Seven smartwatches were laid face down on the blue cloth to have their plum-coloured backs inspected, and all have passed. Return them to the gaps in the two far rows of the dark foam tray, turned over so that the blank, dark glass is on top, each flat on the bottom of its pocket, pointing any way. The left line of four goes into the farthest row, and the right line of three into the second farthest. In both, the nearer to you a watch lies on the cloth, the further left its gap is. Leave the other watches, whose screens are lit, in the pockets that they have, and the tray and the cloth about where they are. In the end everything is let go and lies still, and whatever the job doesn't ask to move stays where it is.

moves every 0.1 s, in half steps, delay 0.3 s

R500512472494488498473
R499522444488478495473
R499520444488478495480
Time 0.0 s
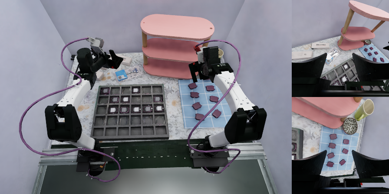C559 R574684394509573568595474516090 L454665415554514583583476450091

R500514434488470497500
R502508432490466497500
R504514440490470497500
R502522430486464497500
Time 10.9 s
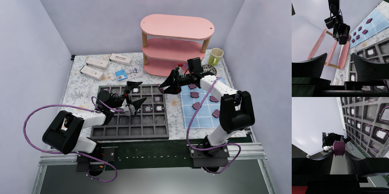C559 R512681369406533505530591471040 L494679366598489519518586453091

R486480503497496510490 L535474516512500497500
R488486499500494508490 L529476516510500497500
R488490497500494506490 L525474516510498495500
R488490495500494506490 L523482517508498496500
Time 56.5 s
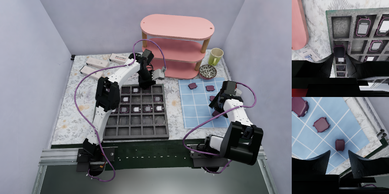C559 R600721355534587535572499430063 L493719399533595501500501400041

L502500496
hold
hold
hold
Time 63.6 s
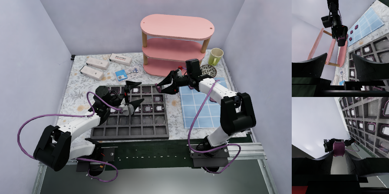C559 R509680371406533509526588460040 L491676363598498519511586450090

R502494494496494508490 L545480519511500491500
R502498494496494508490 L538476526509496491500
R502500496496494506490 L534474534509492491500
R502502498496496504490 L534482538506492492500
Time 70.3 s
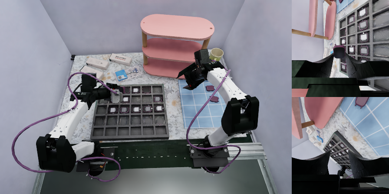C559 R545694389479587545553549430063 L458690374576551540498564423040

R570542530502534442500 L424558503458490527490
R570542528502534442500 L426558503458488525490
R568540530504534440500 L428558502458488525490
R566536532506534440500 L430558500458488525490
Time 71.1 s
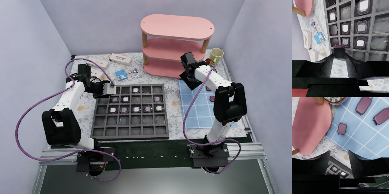C559 R559709397533585541553519417063 L437703380554579528495536407040

R545510521511522453500 L463542484465490514490
R543506513509520454500 L467538484465490514490
R537504514509518454500 L471536488465490512490
R532510508505516458500 L475540486467490510490
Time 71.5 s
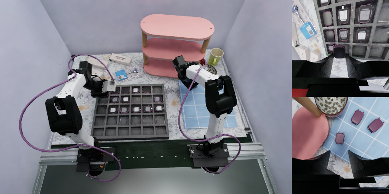C559 R564716401555575538549508413063 L430710382544588517495522403040

R530508502504514464500 L481536479470490506490
R530502500504512468500 L485532477474490504490
R528500500504510470500 L487528481476492505490
R524500501504510472500 L489528483478492503490
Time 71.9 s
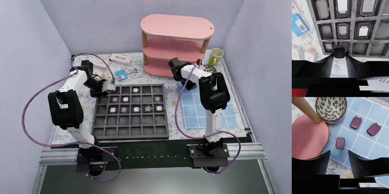C559 R566719405567565536544504411063 L427714383538592510495513401040

R522502501504508472500 L489528483476492503490
R520500497502508474500 L491526481478492503490
R520496493501506478500 L493520482480492501490
R519490491501506480500 L495514480482492499490
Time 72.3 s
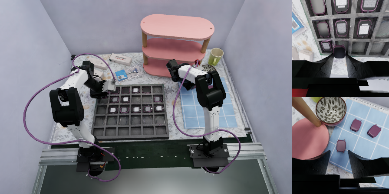C559 R567721407573559535542503409063 L425717383535594506497508400040

R519486489501504484500 L497510482484494499490
R517486489501504484500 L499510482484494499490
R517490489499502486500 L499510482484494499490
R515490491499502486500 L499510484486496497490
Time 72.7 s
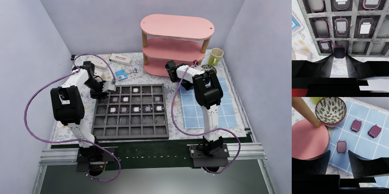C559 R568723407576555534540502408063 L424718383533594504498505400040

R510494493499502490500 L499508486490496497490
R508498495498502494500 L499502490
R504500498 L500498496
hold
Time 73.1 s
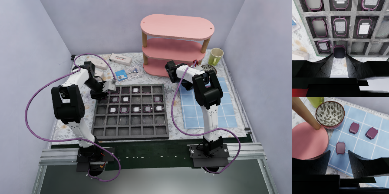C559 R569721407579552534539500408063 L424720382533594500499500400040

hold
hold
hold
hold
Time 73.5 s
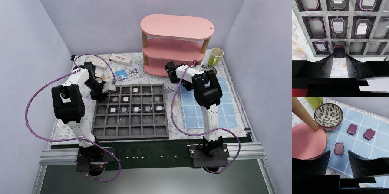C559 R570721406580550533539498408063 L424720380533594498500498400040

hold
hold
hold
hold
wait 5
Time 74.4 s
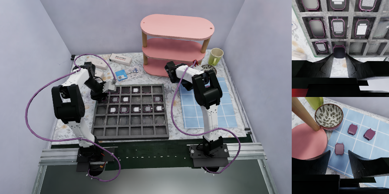C559 R570721406580550533539499408063 L425720380534594498500498400040

hold
R498516500 L498512502
R498532502500504500500 L498524504
R498542500 L498524504
R500546500 L500524500
R500536500 L500524494
R500520500 L501524490494500500490
R500512498 L501524488494502500490
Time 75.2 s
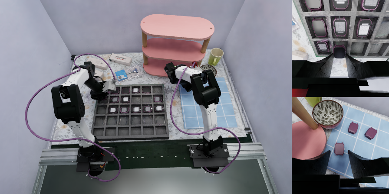C559 R570725406581550531538497408063 L424720382534594501500501400040

R502510494 L501524486492502500490
R504510492 L501520488492502500490
R505510490 L500516494
R505510490 L500510496
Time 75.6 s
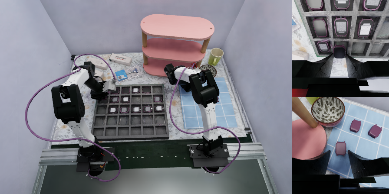C559 R570727407581550532538499407063 L424721382534594501500501400040

R503510488 L500510498
R505508490 L500512498
R502504494 L500516500
L500520502
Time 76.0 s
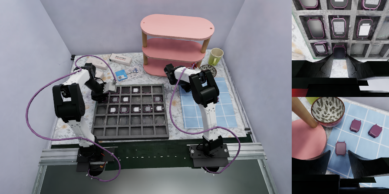C559 R570728407581550532537499407063 L424723381534594498500498400040

L500520504
L500516504
L500508504
L500502504
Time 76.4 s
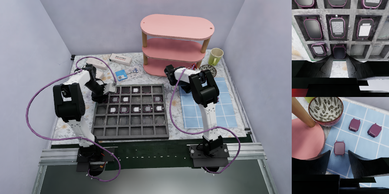C559 R570728406581550531537499407063 L424725380534594497500497400040

hold
hold
R500498500500500500466 L500500502502500500514
R500498500500500500466 L500500502502500502506
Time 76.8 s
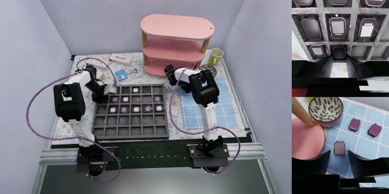C559 R570728406581550531537499407063 L424727381534594498500498400040

R500498500500500500474 L500500502502500502505
R500500500500500500491
R500500500500500500491
R500498500500500500491
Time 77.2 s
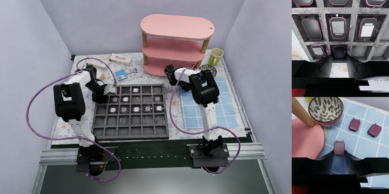C559 R570728406581550531537499407039 L424727381534594498500498400042

R497476490500500504490 L500488500
R493452478 L498476502
R486434467503494520490 L498454502
R478416461508490535490 L498432502
R468404462513486547490 L504406502516502493500
R457402477517482553490 L508386500531504484500
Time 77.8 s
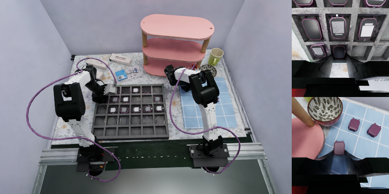C559 R570728405581551531537498407039 L424727381534594498500498400042

R449416481515478555490 L522378495544506475540
R443432476511476555490 L535382486548510469540
R442440472509474553490 L554402475544512467535
R438436472509474555490 L566416476542516465508
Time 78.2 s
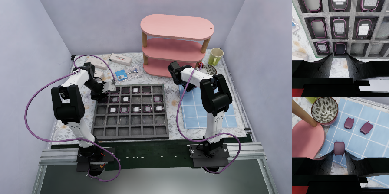C559 R567715398568563537540510409039 L425718382537593505499505400050

R436434472511474555490 L575420479544516463505
R431432474511474555490 L583418481546516461500
R431436474513472553490 L589420481546518461500
R429438474513472551490 L595420482546518461500
